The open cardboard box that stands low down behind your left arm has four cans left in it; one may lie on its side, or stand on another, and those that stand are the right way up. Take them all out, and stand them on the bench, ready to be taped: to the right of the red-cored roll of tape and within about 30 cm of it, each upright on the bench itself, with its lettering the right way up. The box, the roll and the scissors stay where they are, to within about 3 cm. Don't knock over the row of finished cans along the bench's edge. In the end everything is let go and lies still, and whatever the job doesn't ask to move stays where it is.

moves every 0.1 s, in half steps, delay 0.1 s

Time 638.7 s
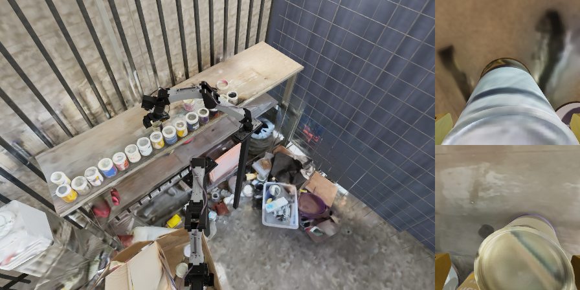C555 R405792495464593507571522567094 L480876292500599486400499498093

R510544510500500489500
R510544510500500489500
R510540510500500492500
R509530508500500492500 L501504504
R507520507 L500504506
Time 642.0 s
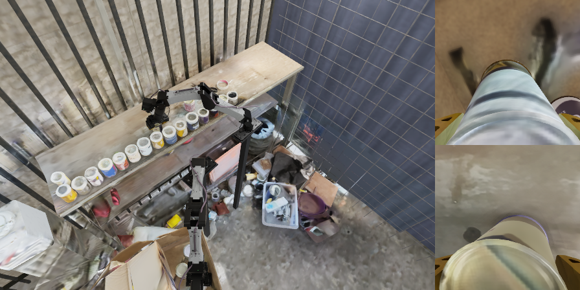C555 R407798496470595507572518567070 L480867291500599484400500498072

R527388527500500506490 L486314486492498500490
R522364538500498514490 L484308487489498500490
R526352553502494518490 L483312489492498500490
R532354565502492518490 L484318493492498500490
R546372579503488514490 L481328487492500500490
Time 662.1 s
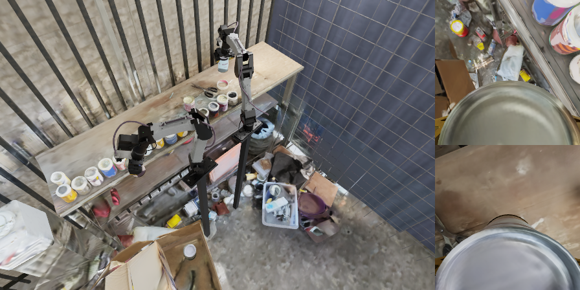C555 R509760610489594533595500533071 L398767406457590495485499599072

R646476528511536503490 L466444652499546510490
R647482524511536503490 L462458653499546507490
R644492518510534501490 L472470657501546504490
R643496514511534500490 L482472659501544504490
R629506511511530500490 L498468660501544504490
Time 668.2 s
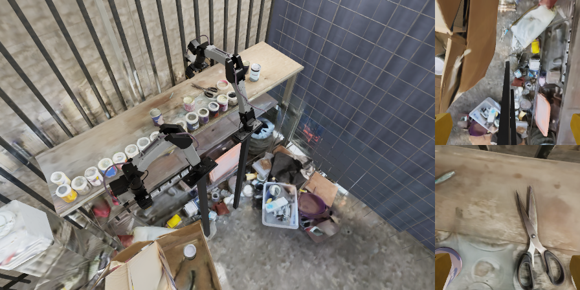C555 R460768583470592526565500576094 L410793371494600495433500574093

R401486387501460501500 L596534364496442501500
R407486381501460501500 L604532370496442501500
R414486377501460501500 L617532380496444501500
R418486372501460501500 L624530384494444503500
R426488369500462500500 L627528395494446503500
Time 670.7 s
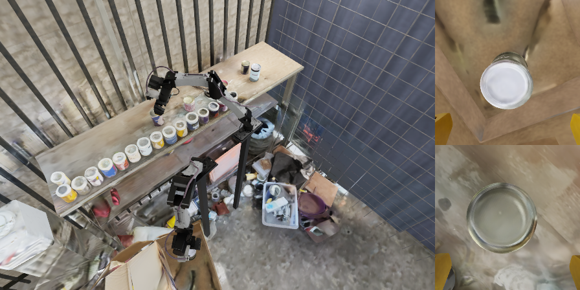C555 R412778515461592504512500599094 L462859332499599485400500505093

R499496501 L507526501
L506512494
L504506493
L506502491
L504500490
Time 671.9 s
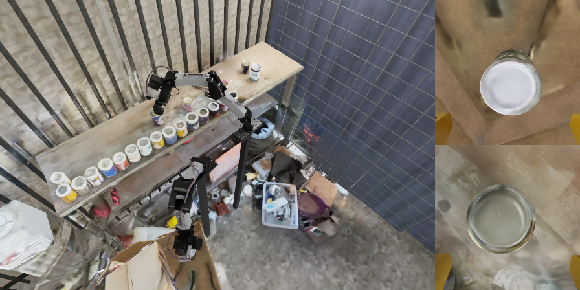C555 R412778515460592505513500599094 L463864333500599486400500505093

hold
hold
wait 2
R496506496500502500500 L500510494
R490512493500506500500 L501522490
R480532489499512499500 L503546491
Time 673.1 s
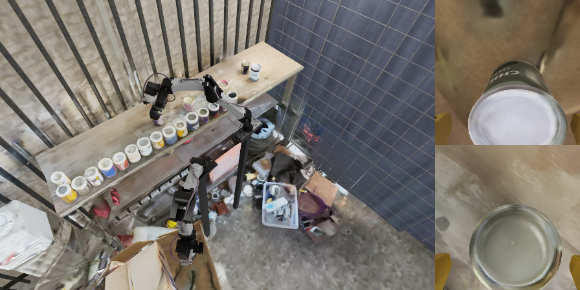C555 R406787512460591507519500598094 L464879332500599485400500505093

R487542510 L499538504
R490528510 L500524506
R493510510 L499510504
R494502509
R497502509
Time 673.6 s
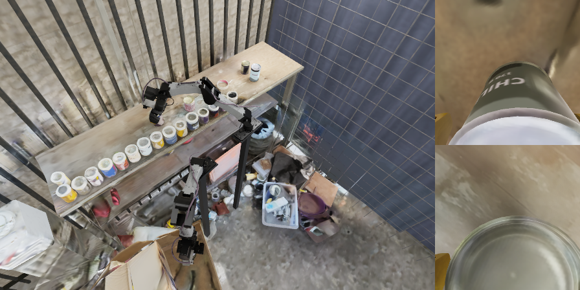C555 R404794512462592508519500598094 L465886333500599485400500505093

R497504509
R499504510
R500504508
R500504508
R500506506
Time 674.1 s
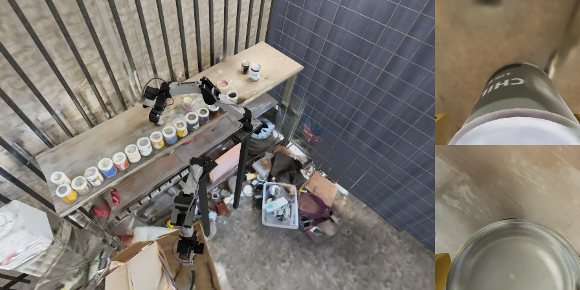C555 R404794513461592508520500598094 L465886333499599485400500505093

R500506506
R501506504
R501504504
hold
hold
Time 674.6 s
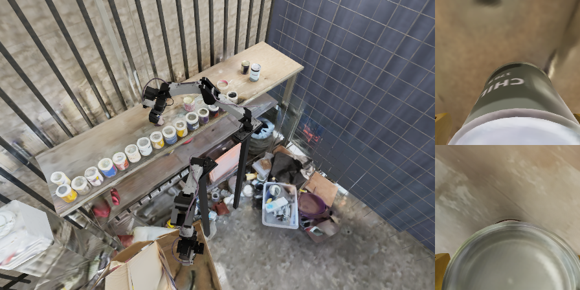C555 R403794513461592509520499598094 L465886333499599485400500505093

hold
R501500499500500500460 L500500500500500500460
R501502499500500500460 L500500500500500500460
R503502500500500500460 L500500500499500499460
R503502500499500499460 L503500500499500499460
R506496500499500499460 L498470479494500500460
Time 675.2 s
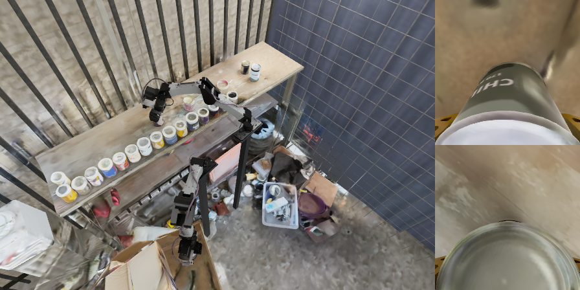C555 R403794513461591509520499598072 L464886333499599485400499505073

R507488498500500500460 L494442460489500500460
R511474500 L491412458489500500490
R516458501 L490386456490500502490
R521432504 L488358458490500502490
R524406507500500506490 L487342465492500500490
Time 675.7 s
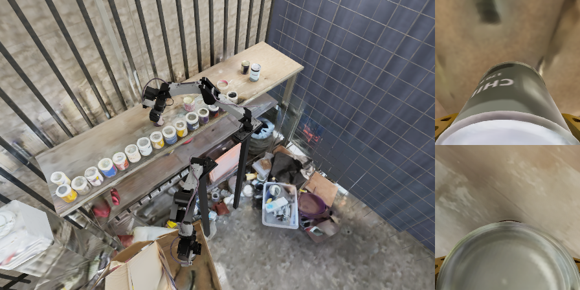C555 R404794513462592509521499598072 L464876330498599483400499505073

R523380517500500511490 L486326472492500500490
R524356527500502517490 L486318472490498502490
R530342543502506521490 L486318480492498500490
R535338553502508524490 L490322487494498500490
R552354564502510518490 L489328494497498500490
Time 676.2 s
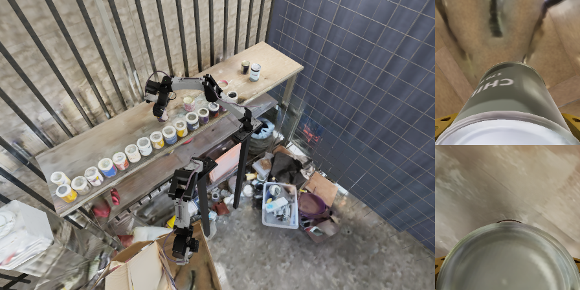C555 R411784517466594510524499597072 L462844327498599485400499506073

R567376574502512513490 L486332489494498500490
R582400582500514508490 L463340483490506502490
R592414587500516506490 L445346488489512500490
R596424591500518503490 L415364510490522502490
R593426591501520504490 L396376527489530503490
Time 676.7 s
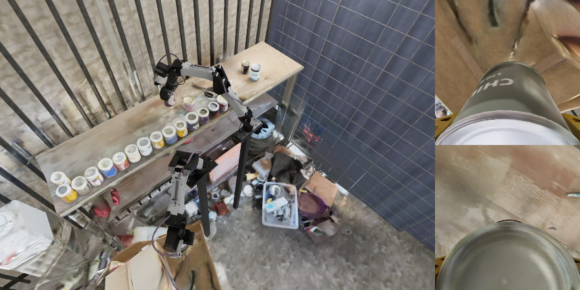C555 R425768535465593515537498593072 L457816331499600490401500512073

R592434592502524507490 L380390548487538504490
R590440594502526507490 L371398564487544504490
R589448595502528507490 L372404579490548504490
R587454597502532507490 L377406589490550504490
R592460595502534507490 L387404599489550506490
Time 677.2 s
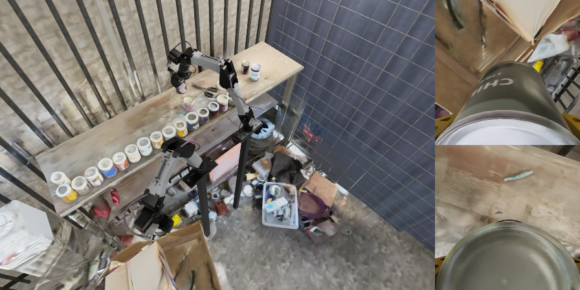C555 R442763558470593522556498583072 L432801345496600491409500542073

R593462594502536507490 L392402605490550507490
R596460591502538507490 L404400616490552507490
R600458589504540507490 L412402621492552509490
R606460584504540507490 L427402630493554510490
R611460581506540506490 L437402634493554510490
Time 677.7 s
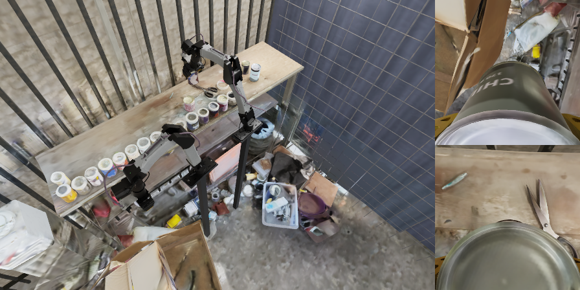C555 R458763578476593527574499567072 L412788368493600493429500570073

R613462576507540507490 L448402639493556510490
R613464574509540506490 L458402643494558511490
R611468575509538506490 L465408648496558513490
R608472578509538506490 L466414649496558513490
R607482579509536506490 L465428653497558511490
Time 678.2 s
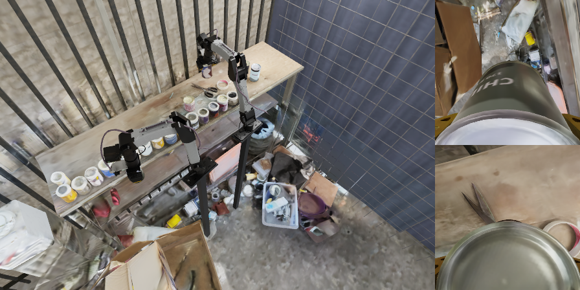C555 R483764598486593533591499541072 L400772402490599496468500595073

R604492579509534503490 L464438655499558510490
R601506579507530501490 L462456656500556508490
R599520579503530500490 L462474659500556506490
R594536578500528500490 L475484663500556503490
R587538577503526500490 L485484664500554503490
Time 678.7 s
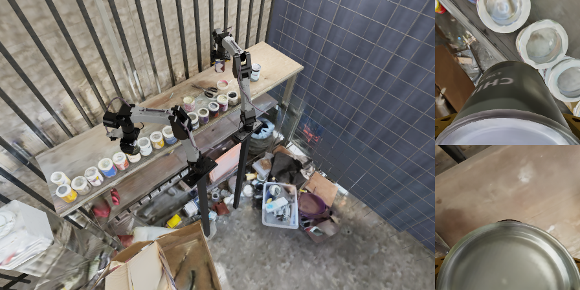C555 R503765612493592538598499520072 L392763433484599501507500600073

R577538570506522500490 L502480664501554504490
R569540561507518501490 L513480664501552504490
R556552549504514501490 L529480662503550503490
R547570535499512499490 L537480662503550503490
R533580521496508499490 L550488655501548501490
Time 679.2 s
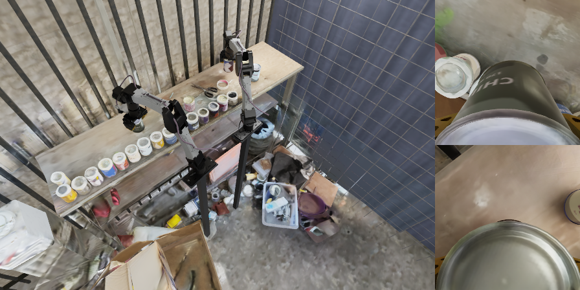C555 R520777628499591542600500504072 L392762472485599508548500587073

R523580514496504499490 L557494648503546503490
R517566508 L554518628501538501490
R514554505 L548538611501532499490
R510540501 L531572589501524499490
R507530498 L519594575500518497490
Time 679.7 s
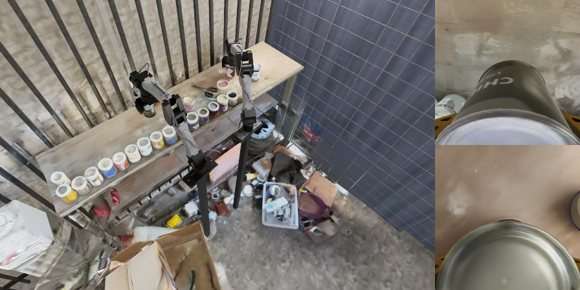C555 R524791631500591541600500500072 L402767502487598512572501569073

R507520498 L519614549494512494490
R506516500 L517628537493510493490
R506510500 L517616525493508493490
R507510498 L516600515494506494490
R507508498 L514572508496504496490
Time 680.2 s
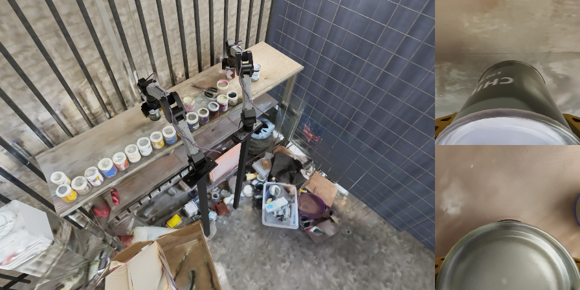C555 R524793631500591541600500500072 L403790513489599513577501564073

R506506500 L514554503496504496490
R506504500 L513534498
R506504500 L513524498
R504504501 L511514500
R503504500 L511510500
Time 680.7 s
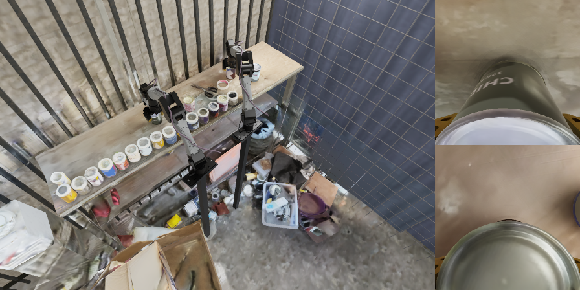C555 R524794631500591540600499500072 L403798514490599512578501563073

L511508500
L511508500
L511508500
L511508500
L508506500
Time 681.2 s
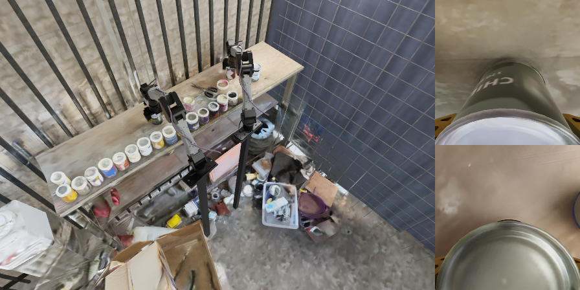C555 R525794631500591540600499501072 L404799514490599511578501563073

L506504500
hold
hold
hold
hold
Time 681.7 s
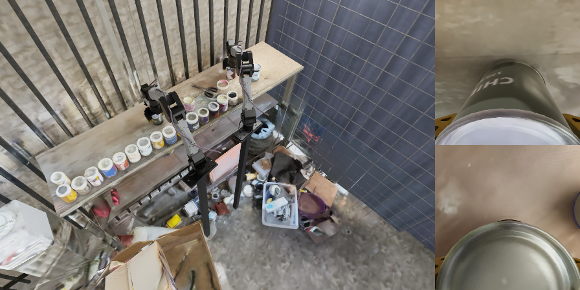C555 R525794631500591540600499501072 L405799514491599511578500562073

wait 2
R500502500499502499524 L500498500501500501522
R500502500499502499524 L499498499501498501522
R500498500500502500520 L499494499500498500519
R500486500 L500488500
R499474499 L499482501
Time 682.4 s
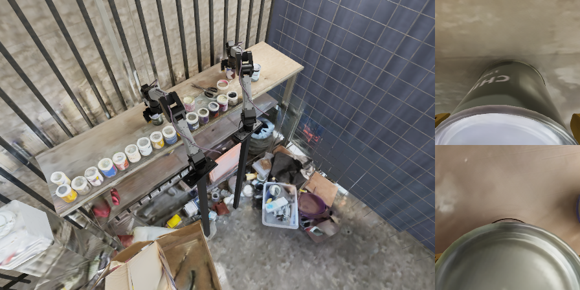C555 R525796630500592539600499501094 L405800514491599511578500562093

R500466494 L499474501
R500448486 L496454504
R500426477 L493436507
R497392469507502501500 L489416506507498504500
R495358465511502503500 L486402500507496504500
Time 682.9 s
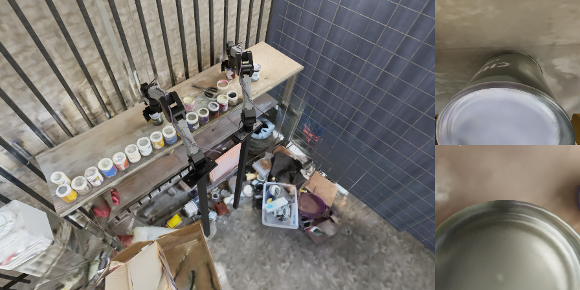C555 R525797627502594534600498501094 L406796512493599508578500562093

R480334463518494504500 L474396481509492506500
R466326466523488505500 L463394464509486508500
R433334457523474505500 L450400426509478508500
R406346447521460507500 L437398399510470510500
R375366436518446507500 L438398378509466511500
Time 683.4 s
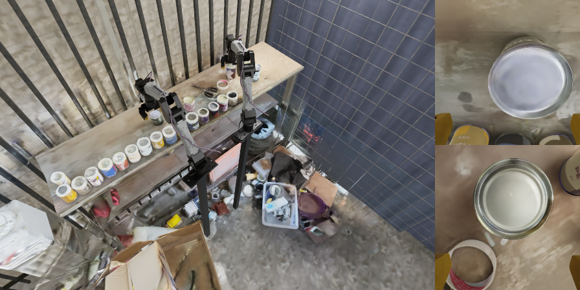C555 R523778617501595532600497507094 L402783505494600507574500567093

R356382432516438510500 L449410363506464508500
R341398426514436511500 L466422358503464506500
R336410421514438511500 L473428353501462504500
R336420416514444511500 L484430356501462504500
R339424413513448513500 L491430357503462506500
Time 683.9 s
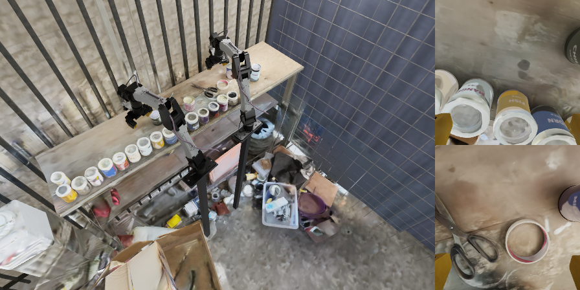C555 R494769603488594531590497544094 L392769478490599507554500584093

R345432404511452514500 L500436377501468504500
R350442399510454513500 L504442395501472504500
R357454389506456511500 L506458428501480504500
R361458384504456510500 L505464449500486506500
R370468376502456507500 L508472469501492504500
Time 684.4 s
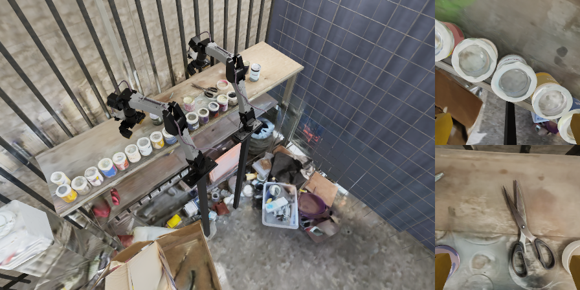C555 R464764584475593528571498570094 L391761457488599505537500593093

R375476370500456506500 L507476479501496504500
R385474360502456507500 L507478484501496504500
R391470354500458508500 L508478486
R402468348500458508500 L508478486
R408472346500458508500 L508478486
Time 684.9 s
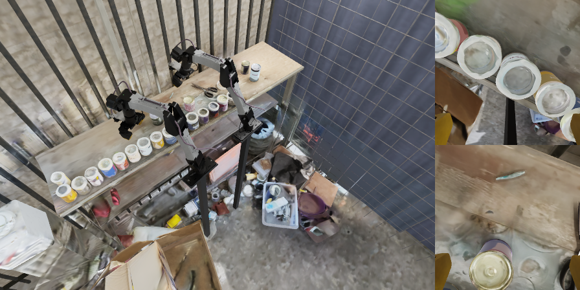C555 R440764557468593519547498588094 L391760455488599505535500594093

R420484350499464507500 L506482489
R426494355499468507500 L503490494
R432512375499476507500
R431522391497482509500
R435540412499492507500
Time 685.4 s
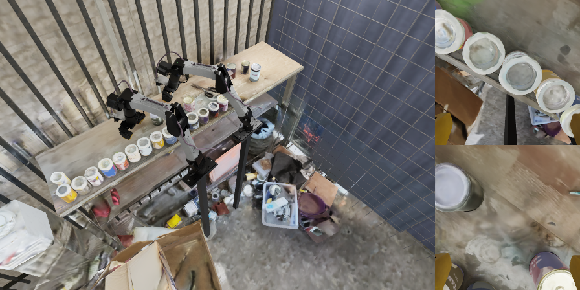C555 R426767531465593511526498597094 L392757454486599505534500594093

R441554423497498506500
R451552436
R465550447
R475532462
R481516471
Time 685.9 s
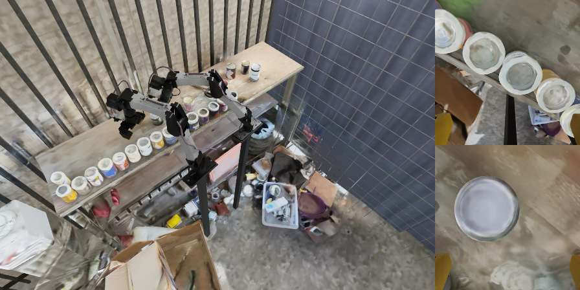C555 R414780517462592508521500598094 L392757454486599505534500594093

R488500478
R490490482
R491486483
R491484483
R491484483
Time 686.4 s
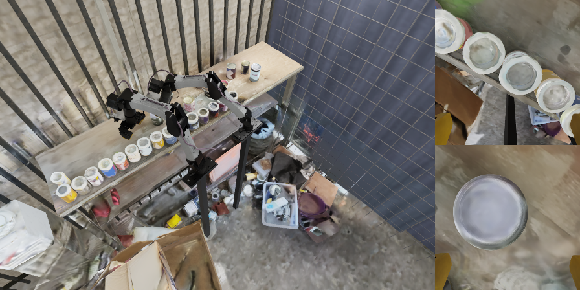C555 R413783516463593509522500597094 L392757454486599505534500594093

R493484482
R493484485
R494486492
R494486500
R497486503
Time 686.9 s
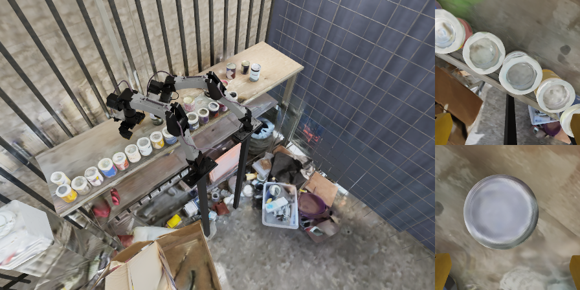C555 R413783514463592509522500597094 L392757454486599505534500594093

R497486503
R496488501
R497488500
R499490501
R500494500
R500494500
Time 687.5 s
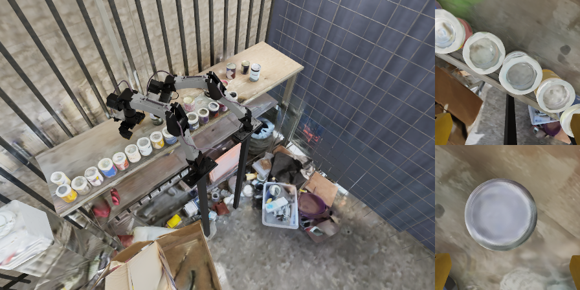C555 R412782514462592509523500597094 L392757454486599505534500594093

R501494501
R501494501
R501494501
R501494501
R501494501
R500494500
R500496500
R500496500
R500496500
R494502497
R486508495501498501500
R472524492
R460548489501496499500
R459584488500496494500
R465616491500496489500
R476618493500496486500
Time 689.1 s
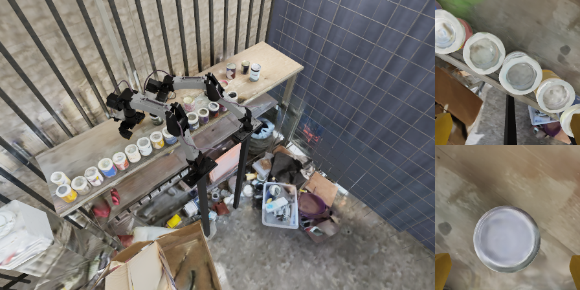C555 R406780514456589510522501598094 L392757454486599506534500594093

R477602495500496489500
R483576495500496492500
R489562494500496494500
R494552494498496493500
R500552494500496492500
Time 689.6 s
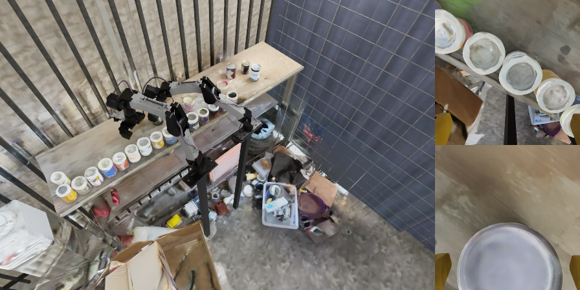C555 R402792514457590509522500598094 L392757454486599505534500594093

R504554493500496489500
R504554493500496489500
R504554493500496489500
R504554493500496489500
R506546494498498490500
R504526493500498494500
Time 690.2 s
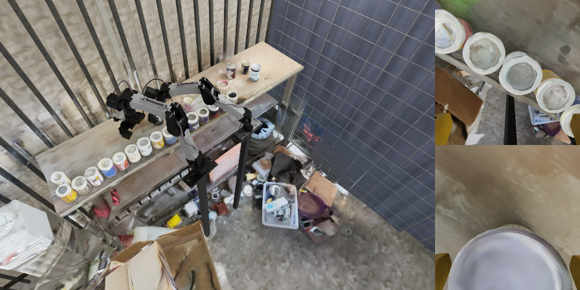C555 R402796514459591509521500598094 L392757454486599505534500594093

R503506494
R501500496
hold
hold
hold
R501500501499500499460
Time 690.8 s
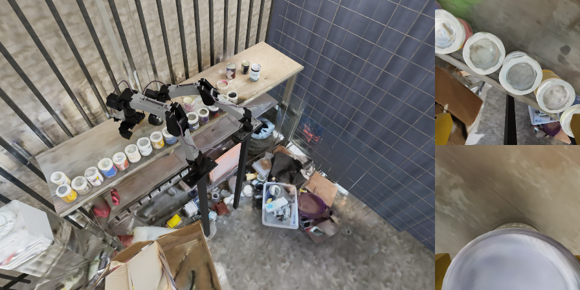C555 R402798513461592509520499598094 L392757454486599505534500594093

R501502501499500499460
R500500500500500500460
R500500500500500500460
R501492501500500500460
R504482501499500501460
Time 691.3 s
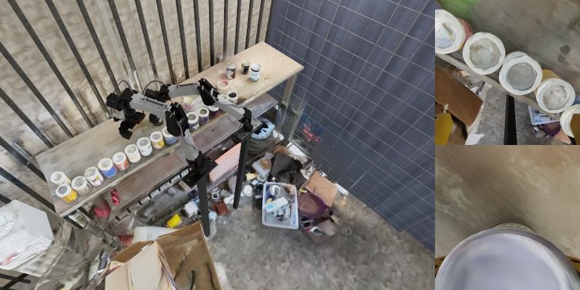C555 R402798513461592509520499598072 L392757454486599505534500594093

R510458504
R516434507
R523400514500502506490
R524366521500502514490
R533338541502506521490
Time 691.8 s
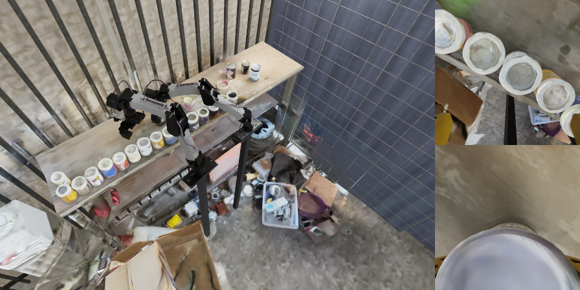C555 R407797513468594509520498598072 L392757454486599505534500594093

R542322560502510524490
R570342591502518518490
R592378606502522510490
R610412616500526503490
R616426619500528503490
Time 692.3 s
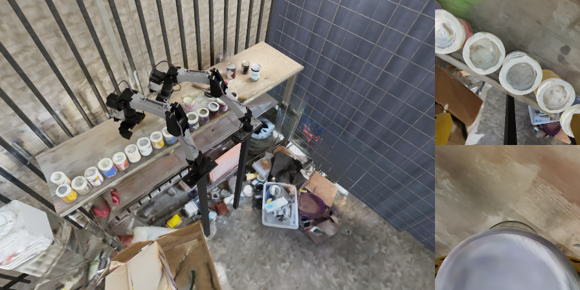C555 R418774527463592513529498596072 L392757454486599505534500594093

R619432622499532504490
R617432623500536506490
R612444626502542507490
R609456629502546507490
R612468632501550504490
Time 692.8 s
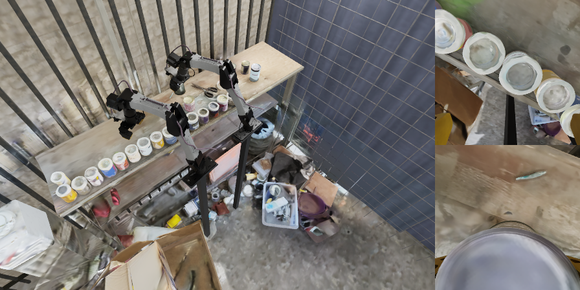C555 R440766554468592521552498585072 L392757454486599505534500594093

R613470633503554506490
R623470626503558506490
R632468620504560504490
R641466613506560506490
R648466606507560504490
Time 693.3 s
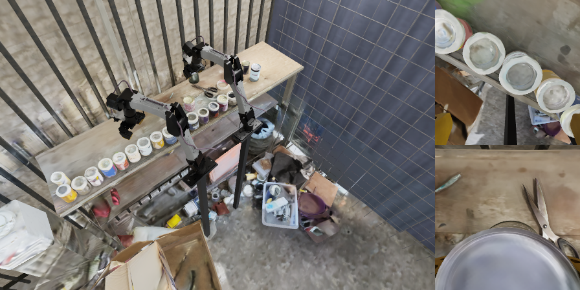C555 R462766582477593529578499562072 L392757454486599505534500594093

R655468596507560504490
R658468587509560503490
R662476572509558503490
R668480560509558503490
R670490543510556501490
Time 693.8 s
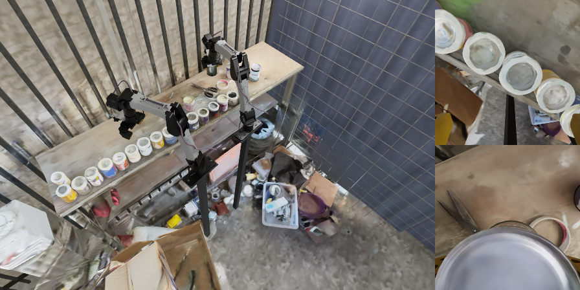C555 R492767601491593535596499528072 L392757454486599505534500594093

R672496533511554503490
R667510518510548501490
R663518508510546501490
R644536504508540500490
R625548504507536498490
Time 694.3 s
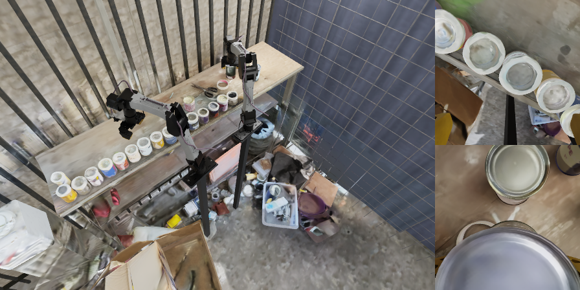C555 R525775608502593537600499496072 L392757454486599505534500594093

R593560507507528498490
R571568510504522499490
R550570509504516499490
R538578507500512497490
R527574495494510497490
